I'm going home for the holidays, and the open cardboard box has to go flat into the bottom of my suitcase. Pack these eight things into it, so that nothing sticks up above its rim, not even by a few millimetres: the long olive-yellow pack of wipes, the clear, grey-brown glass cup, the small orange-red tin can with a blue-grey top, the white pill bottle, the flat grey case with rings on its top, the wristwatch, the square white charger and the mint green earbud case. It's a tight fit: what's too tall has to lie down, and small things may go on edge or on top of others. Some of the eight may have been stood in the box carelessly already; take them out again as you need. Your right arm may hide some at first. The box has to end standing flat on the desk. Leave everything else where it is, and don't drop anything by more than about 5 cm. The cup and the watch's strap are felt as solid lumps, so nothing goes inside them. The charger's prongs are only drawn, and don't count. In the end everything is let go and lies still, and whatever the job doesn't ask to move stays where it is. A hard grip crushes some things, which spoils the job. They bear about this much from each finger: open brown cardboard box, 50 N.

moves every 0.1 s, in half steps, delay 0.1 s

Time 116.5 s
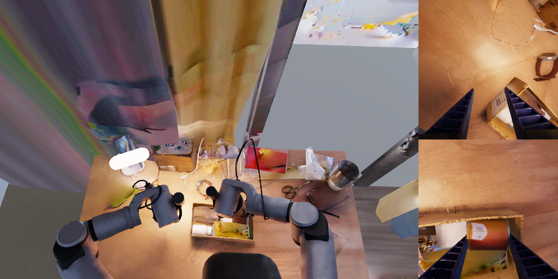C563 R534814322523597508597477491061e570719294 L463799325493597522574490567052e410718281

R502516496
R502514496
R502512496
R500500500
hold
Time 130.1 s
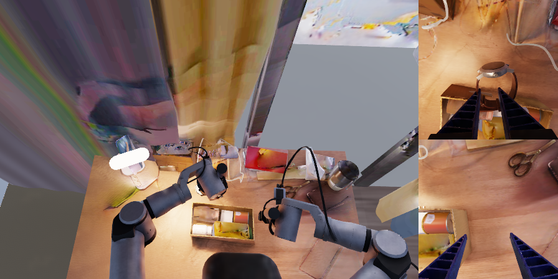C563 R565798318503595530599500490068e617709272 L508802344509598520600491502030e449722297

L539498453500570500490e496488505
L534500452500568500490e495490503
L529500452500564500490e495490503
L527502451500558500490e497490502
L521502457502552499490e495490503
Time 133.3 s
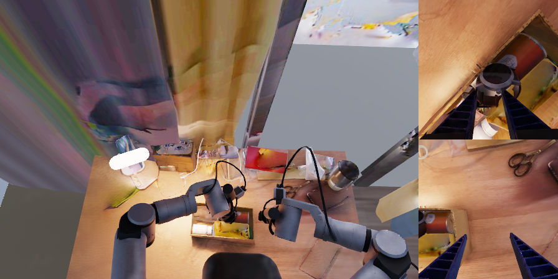C563 R565798318503595530599500490068e617709272 L520817324522597505563490423039e451725296

L500460500
L502442503
L504436502
L495434491503500501521
L485436479505500501521
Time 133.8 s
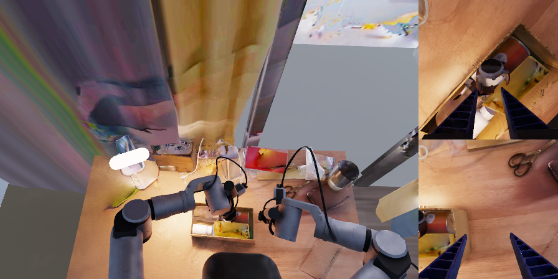C563 R565798318503595530599500490068e617709272 L519804324521598505564490424048e448719297

L481434469505502501512
L481430469504502502500
L484440474504502502500
L488454479
L493476488
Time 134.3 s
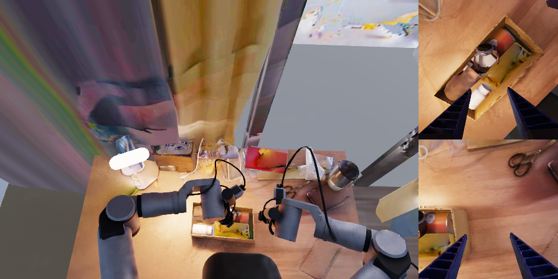C563 R565798318503595530599500490068e617709272 L515790317519598508564494423060e441712299

L499490498
hold
hold
hold
L504508507510500497487
L508518514517500494487
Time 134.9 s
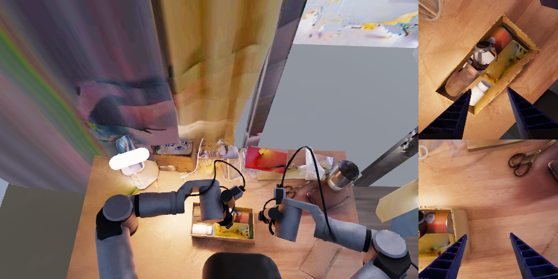C563 R565798318503595530599500490068e617709272 L515788317520597510563495423057e440711298

L507528508516502492492
L505520504511502495500
L505520504511502495500
L511520510515502493500
L508526505512502493500
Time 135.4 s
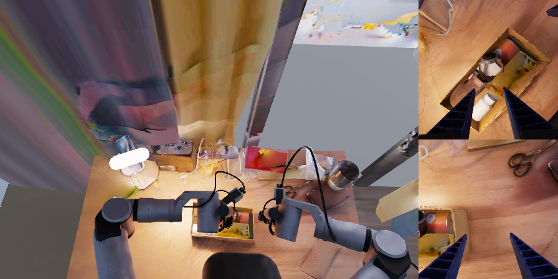C563 R565798318503595530599500490068e617709272 L517793321526593525562504422047e437714297

L506522506512502493500
L503520505511502495500
L505518504510502497500
L507516503509502495500
L505514501509502495500
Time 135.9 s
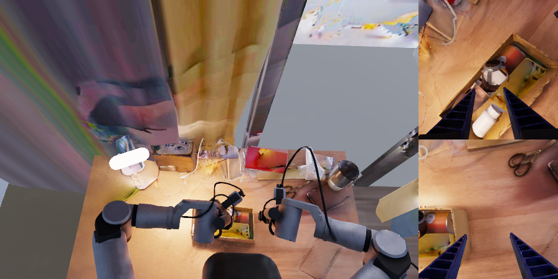C563 R565798318503595530599500490068e617709272 L519797323531588535562509422047e435719295

L503514501507502496500
L504512502505502497500
L504512502505502497500
L504510502505502497500
L502512499505502497500
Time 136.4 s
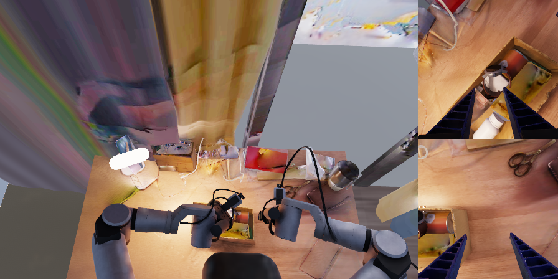C563 R565798318503595530599500490068e617709272 L519800325534585539561512421047e434721294

L503510501
L503512501503500498500
L503508505507502496500
L503512501505502497500
L501512502505500497500
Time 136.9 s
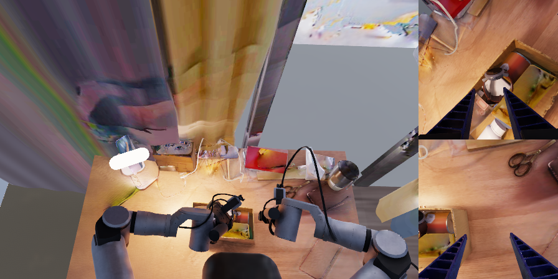C563 R565798318503595530599500490068e617709272 L520802326537582543560514421047e433724292

L503510501505502497500
L504512500503502498500
L504510502504502500500
L502506499
L501504497
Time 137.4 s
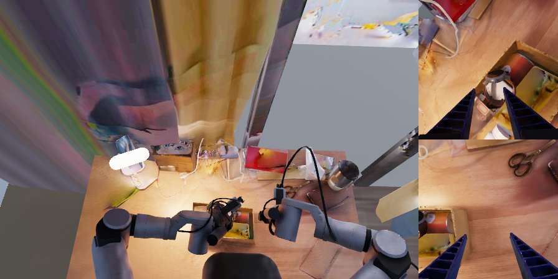C563 R565798318503595530599500490068e617709272 L521803326539580546559517421047e433727291

hold
hold
L499514498
L498522501
L497520499
L500516500
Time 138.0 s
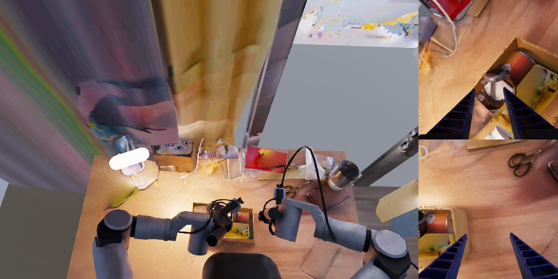C563 R565798318503595530599500490068e617709272 L521806326539580546559517421047e433728290

L500518500
L500520500
L498518501
L500516500
L498516501
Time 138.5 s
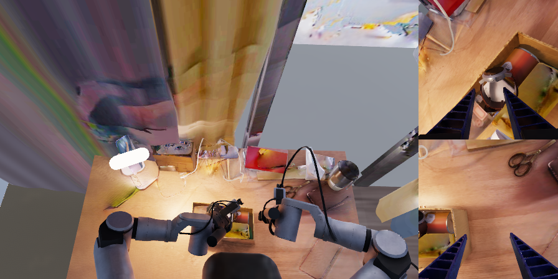C563 R565798318503595530599500490068e617709272 L521810327539580546559517421047e434730289

L500514500
L500510500
L500508500
L500510500
L500510500
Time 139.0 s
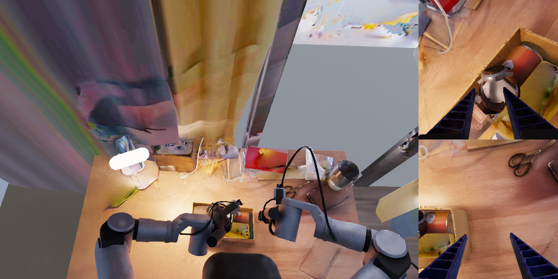C563 R565798318503595530599500490068e617709272 L521813327539580546559517421047e434731289

L501506497500500500460
L500502500500500500460
L498500501500500500466
L498500501500500500469
L498500501500500500469
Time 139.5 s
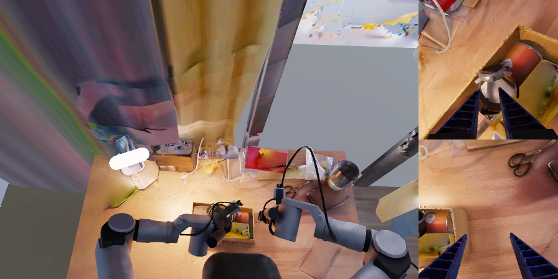C563 R565798318503595530599500490068e617709272 L521814326539580546559516421032e434732289

L498500501500500500470
L498500501
L500500500
L500500500
L500500500
L498496501498500501490
L494494501497500502490
L494496501490500511490
L497498502483502518490
L500500504480504521490
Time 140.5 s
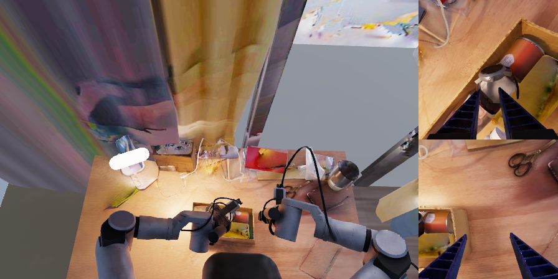C563 R565798318503595530599500490068e617709272 L519814326533586539558514419032e438728291

L499504505480504524490
L500504504480504524490
L500502507480504524490
L501502506481504523490
L501502506481502523490
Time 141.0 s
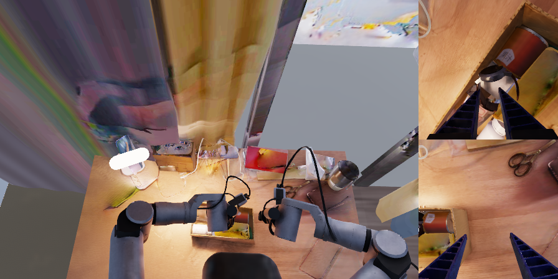C563 R565798318503595530599500490068e617709272 L518816325514597519551509414032e452722297

L501504506485502521490
L501504506487502517490
L502502503494500509490
hold
hold
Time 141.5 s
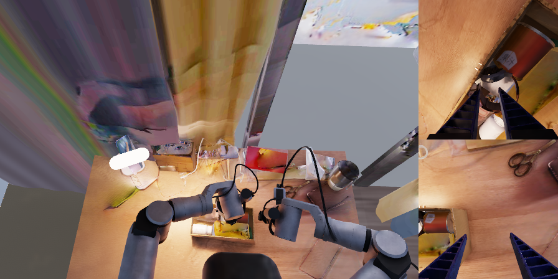C563 R565798318503595530599500490068e617709272 L518816326503600509549507413032e464721297

hold
L502502499500500500514
L502504496500500500509
L502504496500500500507
hold
L499500498
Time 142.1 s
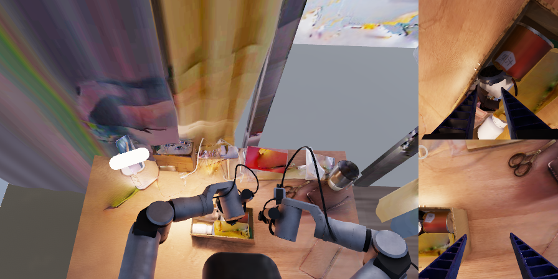C563 R565798318503595530599500490068e617709272 L519816325503600509549507413040e463721297

L499498498
L500472500
L500446500
L500422493
L494414483500502496500
L485412472501502490521
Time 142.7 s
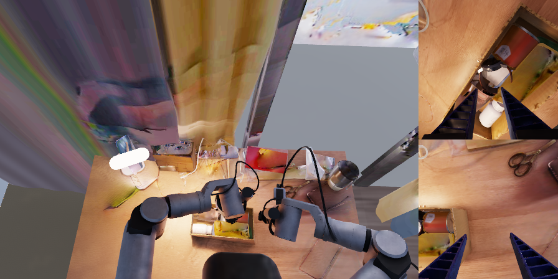C563 R565798318503595530599500490068e617709272 L517803324503600509549506413040e458715299

L478416464501502490521
L483432464499504491511
L490444471500504493500
L492470484
L499490494
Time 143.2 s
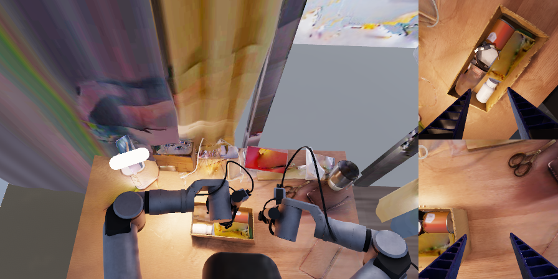C563 R565798318503595530599500490068e617709272 L513788317510599510549504413060e447707300

hold
hold
hold
hold
hold
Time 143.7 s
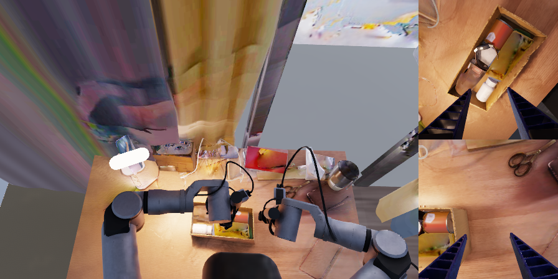C563 R565798318503595530599500490068e617709272 L513788317510599510548504413060e446707300

hold
hold
hold
hold
hold
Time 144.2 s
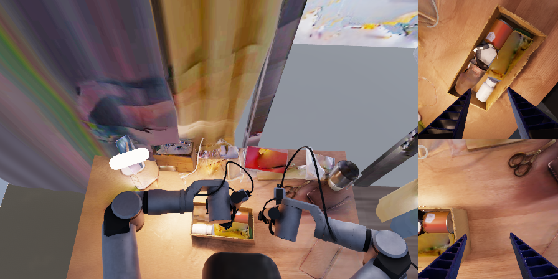C563 R565798318503595530599500490068e617709272 L513788317510599510548504413060e446707300

hold
hold
hold
hold
hold
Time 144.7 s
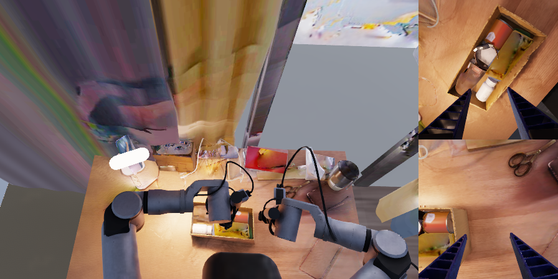C563 R565798318503595530599500490068e617709272 L513788317510599510548504413060e446707300

done
